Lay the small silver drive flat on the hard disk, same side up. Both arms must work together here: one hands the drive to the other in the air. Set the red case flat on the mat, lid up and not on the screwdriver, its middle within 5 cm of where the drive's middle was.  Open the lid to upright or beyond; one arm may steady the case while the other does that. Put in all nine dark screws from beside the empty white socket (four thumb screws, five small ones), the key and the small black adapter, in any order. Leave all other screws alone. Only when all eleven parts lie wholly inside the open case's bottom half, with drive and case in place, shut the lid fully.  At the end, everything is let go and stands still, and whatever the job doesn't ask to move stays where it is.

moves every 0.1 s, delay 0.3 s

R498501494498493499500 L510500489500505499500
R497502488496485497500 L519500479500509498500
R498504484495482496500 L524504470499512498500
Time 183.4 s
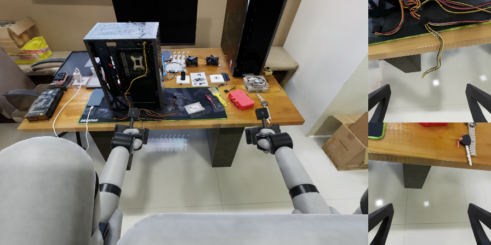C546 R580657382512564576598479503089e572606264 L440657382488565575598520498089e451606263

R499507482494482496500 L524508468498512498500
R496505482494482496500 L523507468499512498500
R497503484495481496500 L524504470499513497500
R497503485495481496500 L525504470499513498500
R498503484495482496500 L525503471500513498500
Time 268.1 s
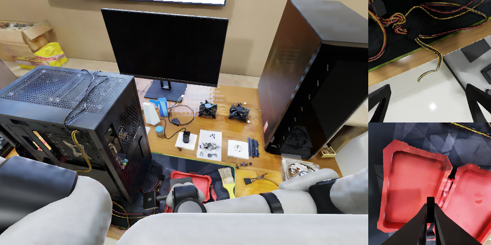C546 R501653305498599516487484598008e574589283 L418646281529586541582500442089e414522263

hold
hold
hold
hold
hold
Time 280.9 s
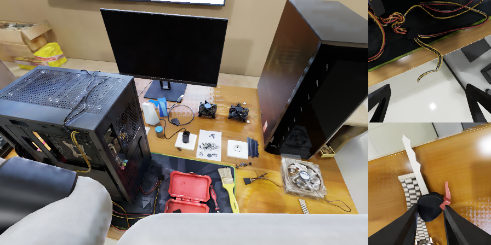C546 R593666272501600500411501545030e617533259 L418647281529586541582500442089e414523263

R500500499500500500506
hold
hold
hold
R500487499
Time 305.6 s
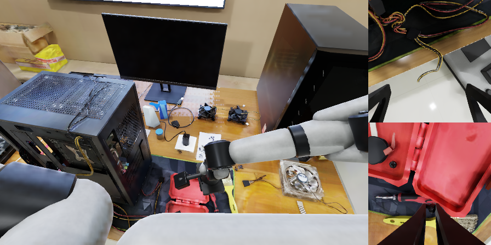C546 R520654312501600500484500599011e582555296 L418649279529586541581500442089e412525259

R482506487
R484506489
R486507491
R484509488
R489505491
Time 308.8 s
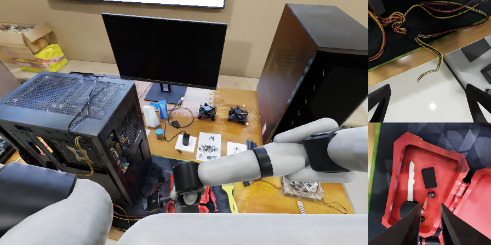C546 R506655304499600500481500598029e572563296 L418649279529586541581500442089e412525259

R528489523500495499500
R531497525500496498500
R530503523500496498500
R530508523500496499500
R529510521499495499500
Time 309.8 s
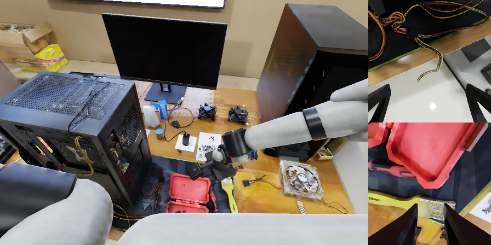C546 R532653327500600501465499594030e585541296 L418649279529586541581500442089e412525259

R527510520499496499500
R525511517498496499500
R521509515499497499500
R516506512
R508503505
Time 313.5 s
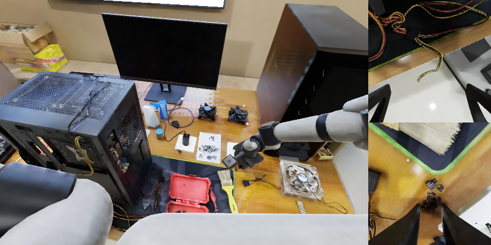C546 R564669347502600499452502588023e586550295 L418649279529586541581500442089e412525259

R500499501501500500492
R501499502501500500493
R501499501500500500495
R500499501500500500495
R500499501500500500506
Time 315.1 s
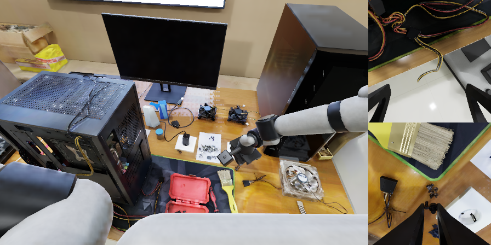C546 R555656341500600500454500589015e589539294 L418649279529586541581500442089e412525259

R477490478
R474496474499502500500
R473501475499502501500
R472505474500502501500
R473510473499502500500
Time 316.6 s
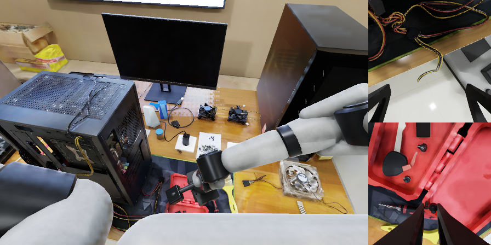C546 R513655306501600501465500594015e576552299 L418649279529586541581500442089e412525259

R484506484
R487504486
R494506493
R498509496
R498509496
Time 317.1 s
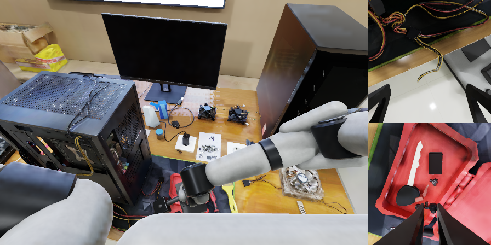C546 R506658299500600500466500594015e571560298 L418649279529586541581500442089e412525259

R496507495
R497507496
R498507495
R498507495
R498506496
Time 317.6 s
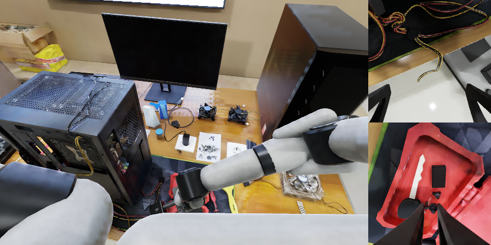C546 R505661299500600500467500595015e569563298 L418649279529586541581500442089e412525259

R499503497500500500514
R501501498499500500509
R501500499500500500505
hold
hold
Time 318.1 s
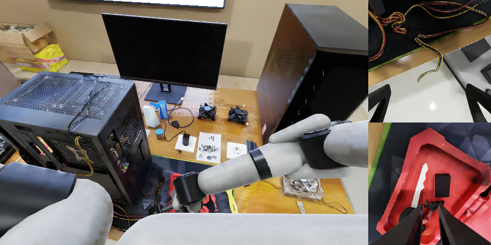C546 R504664298500600500467500595022e567566297 L418649279529586541581500442089e412525259

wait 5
R500490500
R500480500
R514471515500496499500
R530469530500493499500
R536473535500493498500
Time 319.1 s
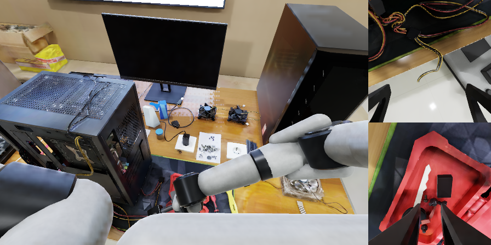C546 R503661296500600499466501594024e569562297 L418649279529586541581500442089e412525259

R534478530501493498500
R519486516500495499500
R518491515499495499500
R521494519499494500500
R530498525500494499500
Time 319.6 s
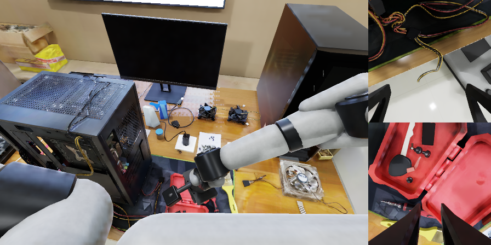C546 R515649309501600501456499590024e577545299 L418649279529586541581500442089e412525259

R532501528501495498500
R529506524499495498500
R527508523499495499500
R527508524500495499500
R529508522500494499500
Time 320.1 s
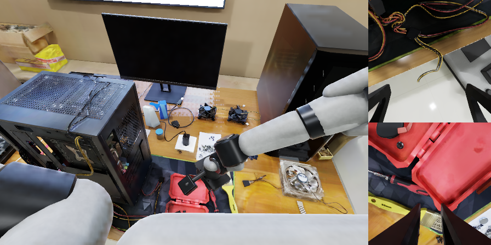C546 R526650319500600500446500584024e581537298 L418649279529586541581500442089e412525259

R528508522499494499500
R528509523499495498500
R527509523499495498500
R525509521499494499500
R525509521499494500500
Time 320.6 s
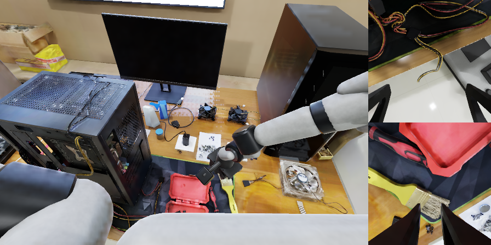C546 R539655331500600501438499578024e584537296 L418649279529586541581500442089e412525259

R527509522499495499500
R525509519499495499500
R519507516499496499500
R513506512499496500500
R505503506
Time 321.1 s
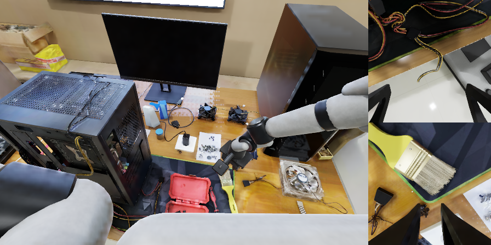C546 R550659341500600501431500572024e584540296 L418649279529586541581500442089e412525259

R505502505
R505502506500498500500
R507502508
R505501507500498500500
R502501506
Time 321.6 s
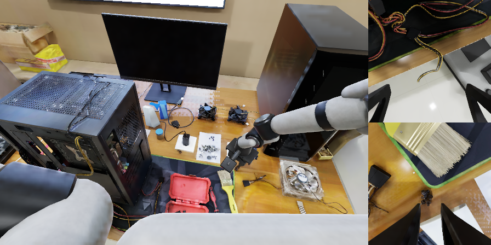C546 R557662346501600500427501569024e583543297 L418649279529586541581500442089e412525259

R502501506
R503501506500498500500
R502501506
R500499504
R497499502
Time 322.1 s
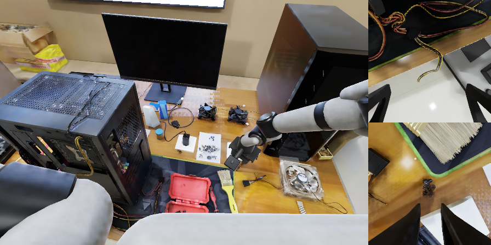C546 R560663348502600500426501567024e583544297 L418649279529586541581500442089e412525259

R497499501
R497499501
R498498501
R498498501
R499498501
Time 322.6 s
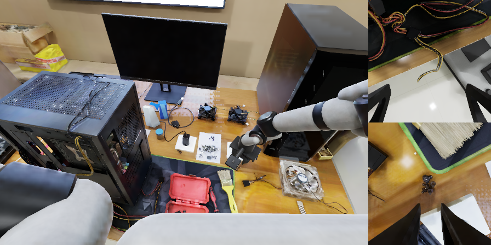C546 R560663349502600500425502566024e582545297 L418649279529586541581500442089e412525259

R499498501
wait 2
R497501496500507501509
R493502492500514501509
R491502489500518500506
R495503488499518499500
R497505488498517499500
R499506488498514499500
R500505491498509499500
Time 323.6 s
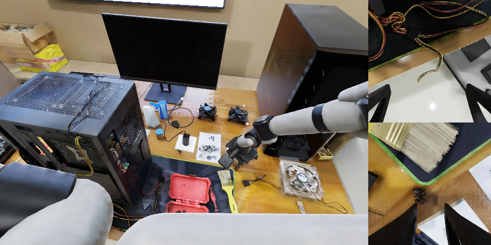C546 R555663347499600502440498580032e583545297 L418649279529586541581500442089e412525259

R501505495499504500500
R503506498
R503508498
R502508499
R500507500
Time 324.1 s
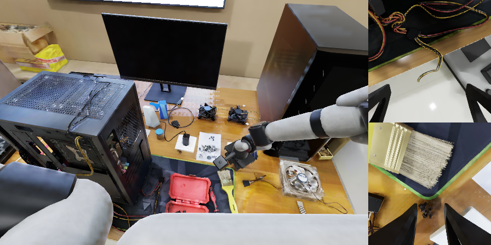C546 R554666344500600500450500587032e584547296 L418649279529586541581500442089e412525259

R499504500500500500495
R500501499500500500495
R500500499500500500492
R500500500500500500492
R501500500500500500492
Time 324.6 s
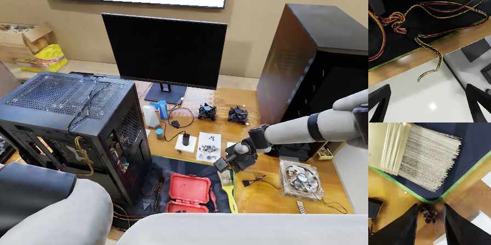C546 R555669344500600500452500588027e583549296 L418649279529586541581500442089e412525259

R500500499500500500492
R500500499500500500493
R501500500500500500494
R501500500500501499495
R501500499500500500495
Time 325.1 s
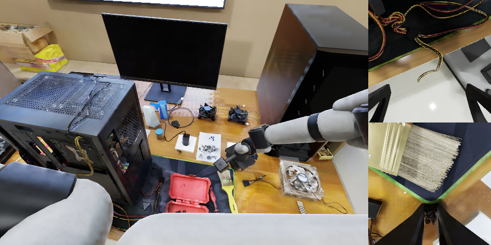C546 R555669344500600500452500588013e583549296 L418649279529586541581500442089e412525259

R500500499499500500495
R500499500500500500495
R501500499499500500495
R501500499499500500506
hold
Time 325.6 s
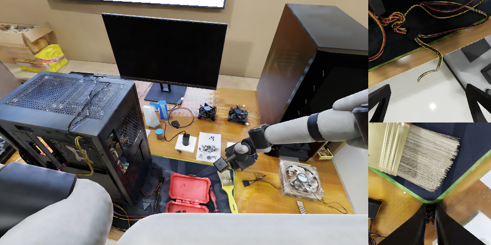C546 R555669344500600500452500588011e583549296 L418649279529586541581500442089e412525259

hold
hold
R500487499
R500474499
R485464491500502499500
R475462487502505498500
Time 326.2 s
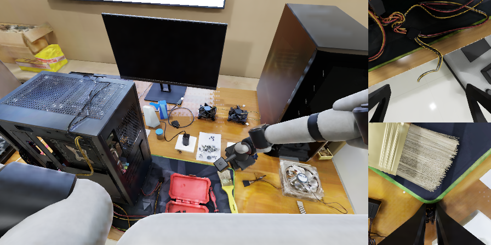C546 R555668343500600499451500587011e584547296 L418649279529586541581500442089e412525259

R465465478501504500500
R463467477500503500500
R471474481501503499500
R475479487502503499500
R473487485
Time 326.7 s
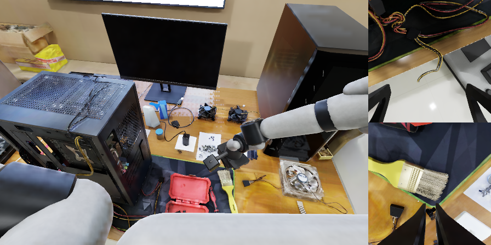C546 R541653333500600498456502590011e585538296 L418649279529586541581500442089e412525259

R471491483501502501500
R469497483
R470501483501502500500
R469506482
R468507481500501501500
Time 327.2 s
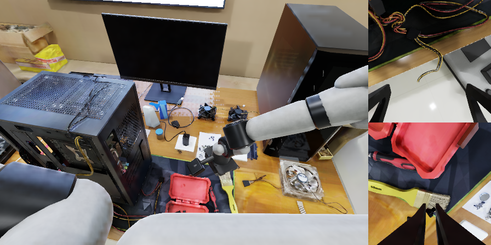C546 R530647326501600499460501592011e582536297 L418649279529586541581500442089e412525259

R470508482501502501500
R470508482
R470509481500502501500
R470509482
R471509484501502500500
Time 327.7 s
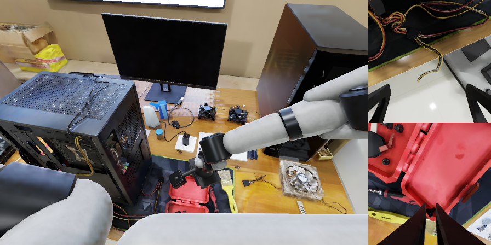C546 R515652316502600499463501593011e574545300 L418649279529586541581500442089e412525259

R471508483501502500500
R480503489
R483503491
R486504494501502500500
R483505491
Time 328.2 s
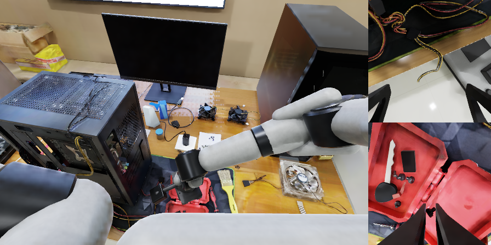C546 R502657307501600498465502594011e566556301 L418649279529586541581500442089e412525259

R487502492
R492503497
R495506500
R495506499
R495505499
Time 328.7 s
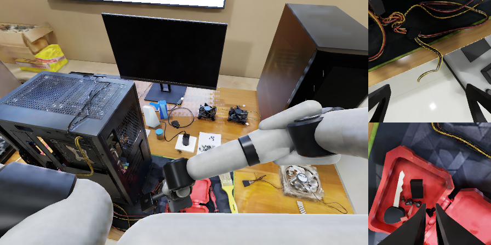C546 R497659304501600498467502594011e561561300 L418649279529586541581500442089e412525259

R496505500502500500500
R497505501
R497504500
R497503501
R498500502502500499514
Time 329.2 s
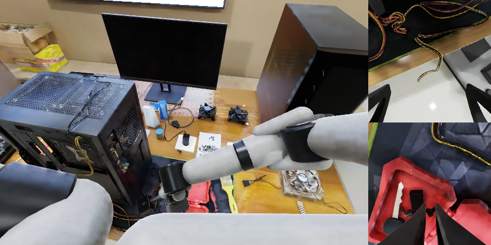C546 R495663303500600498468502595011e559564299 L418649279529586541581500442089e412525259

R500499503502500499509
R500498503502500500505
R501499503
R501499503
R500498503
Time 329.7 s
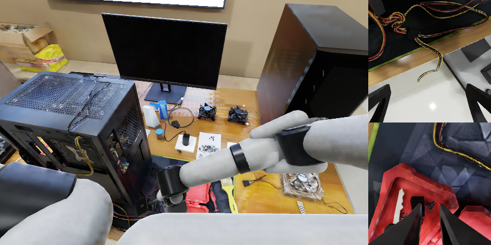C546 R494664302501600498468502595021e558565299 L418649279529586541581500442089e412525259

R500498503
R501499502
hold
hold
hold
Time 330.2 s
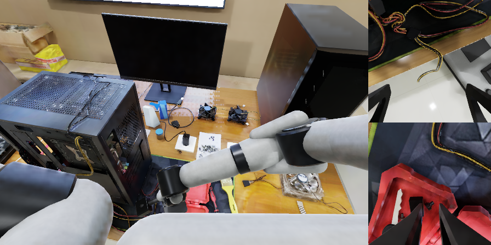C546 R494664303501600499468501595020e559564299 L418649279529586541581500442089e412525259

hold
R501489500
R500479500
R516471512500502500509
R532469525500504500509
R542475529500504499506
R536480523499504499500
R519488510498502500500
R517493510498502500500
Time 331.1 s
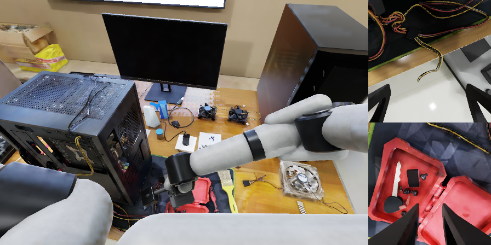C546 R504652310501600502470498595028e566556301 L418649279529586541581500442089e412525259

R522495513498502501500
R530499518498503500500
R533503521499503500500
R530507520
R531508519499502499500
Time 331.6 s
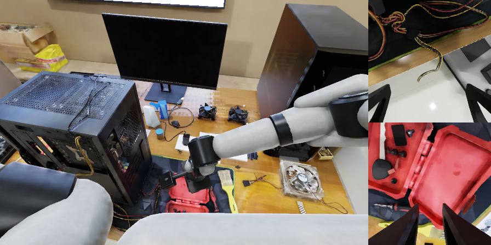C546 R515649317501600500474500597028e576547300 L418649279529586541581500442089e412525259

R531510518498503499500
R530509518
R531509518499502500500
R530509518499502500500
R530510518499503500500
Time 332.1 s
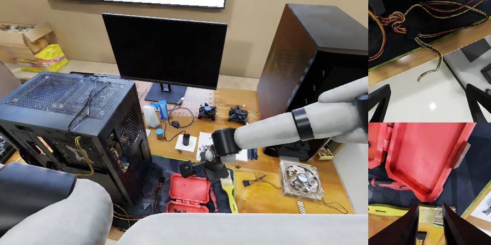C546 R528652326501600500477500597028e582544298 L418649279529586541581500442089e412525259

R530510518499503500500
R529510517
R528510516498502500500
R517506509
R514505508
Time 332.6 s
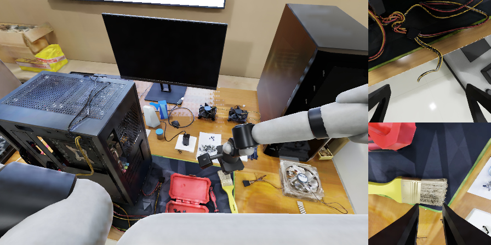C546 R543657335501600501480499598028e586544296 L418649279529586541581500442089e412525259

R513506508498501501500
R517506511
R509503504
R507503502
R507503503
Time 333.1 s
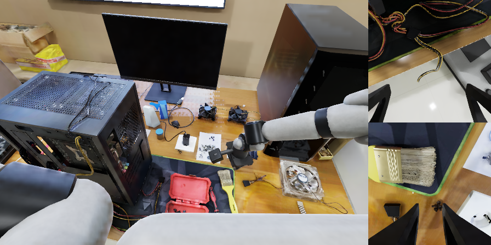C546 R554660343502600501483499599028e588545295 L418649279529586541581500442089e412525259

R509503505499501501500
R507503503
R505503502
R505503502
R505502502
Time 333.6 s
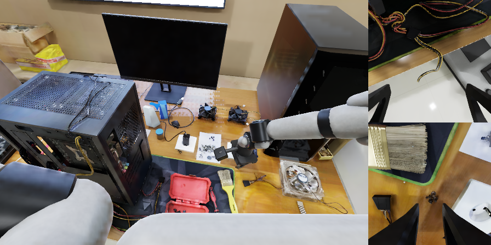C546 R558662345501600501484499599028e588546295 L418649279529586541581500442089e412525259

R505501502498501500500
R502501500
hold
R498501498
R498500498
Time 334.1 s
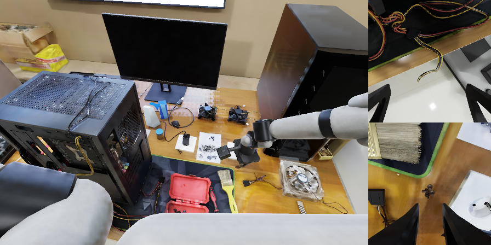C546 R561663346502600501485499599028e588547294 L418649279529586541581500442089e412525259

R498500499
hold
hold
hold
hold
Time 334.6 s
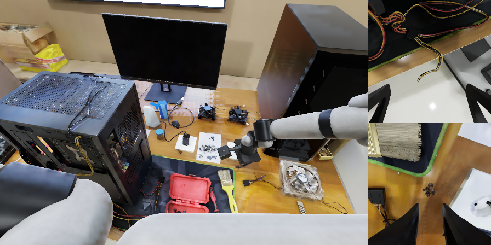C546 R561663346501600500485500599028e588547295 L418649279529586541581500442089e412525259

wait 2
R498504499
R496508497
R495509496500500501500
R496507498
R499506502
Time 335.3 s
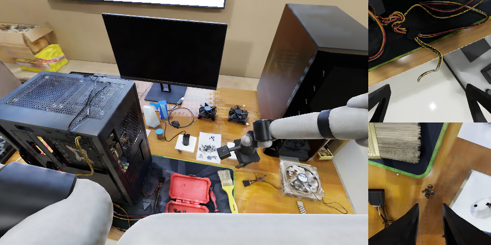C546 R560664346501600499485501599028e588548295 L418649279529586541581500442089e412525259

R500506503
R499507502
R499506501
R499503502501500501495
R499500502501500501495
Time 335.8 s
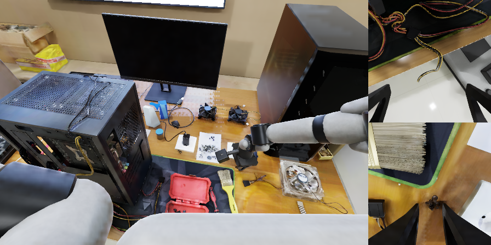C546 R560668345501600498485502599028e587551295 L418649279529586541581500442089e412525259

R500499502502500500492
R500499502501500500492
R500499502501500500492
R501499501501500500493
R501499501501500500494
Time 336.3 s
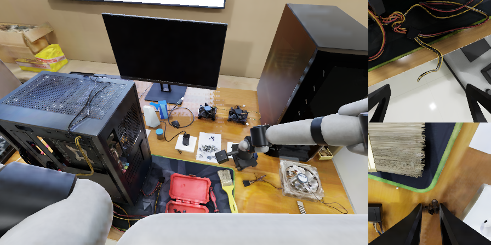C546 R559669345500600498485502599016e586552295 L418649279529586541581500442089e412525259

R500499501501500500495
R500499500500500500495
R499499501500500500506
hold
hold
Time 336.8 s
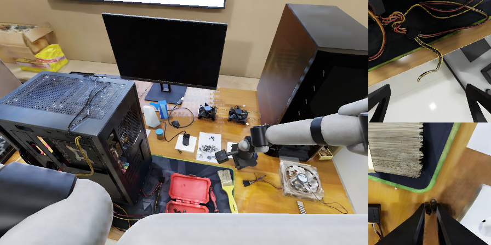C546 R559669345500600499485501599014e586552295 L418649279529586541581500442089e412525259

hold
R500487499
R500473500
R486464491
R477463481
R466467471
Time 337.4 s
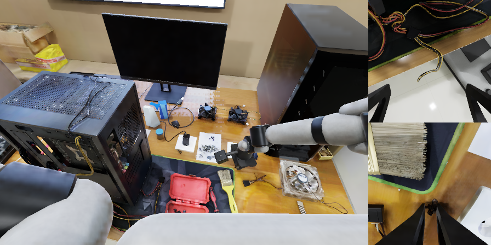C546 R557665344499600499483501599013e587549295 L418649279529586541581500442089e412525259

R464469473
R472475479
R476481483
R476490481
R472494478
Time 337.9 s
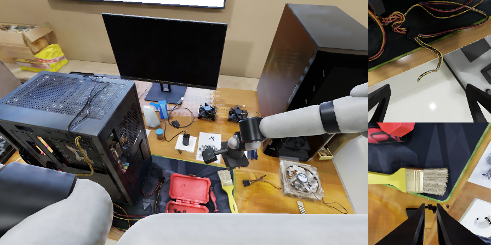C546 R543651334499600499484501599013e589540295 L418649279529586541581500442089e412525259

R470499477
R471504477
R471508476
R469509477
R469509477
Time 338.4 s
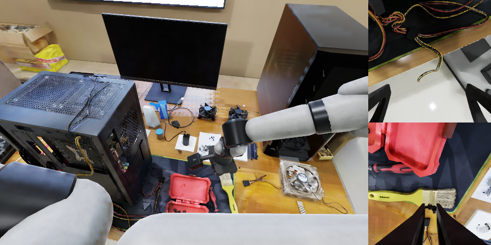C546 R530647324501600500485500599013e585541296 L418649279529586541581500442089e412525259

R469509476
R470509477
R470509477
R471509477500500500500
R471509477
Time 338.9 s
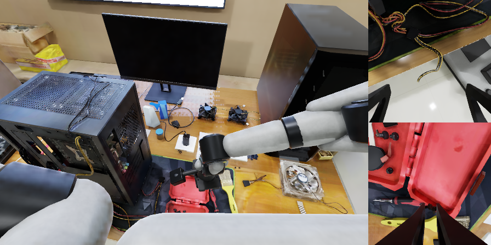C546 R516652314500600500484500599013e577552298 L418649279529586541581500442089e412525259

R470509476
R470509478
R482505486
R484504487
R486505489
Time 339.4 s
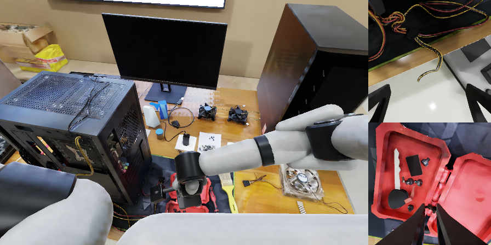C546 R504656305501600501484500599013e569563298 L418649279529586541581500442089e412525259

R482506486
R487503489
R493505495
R497508497e490500501
R497509497e490499501
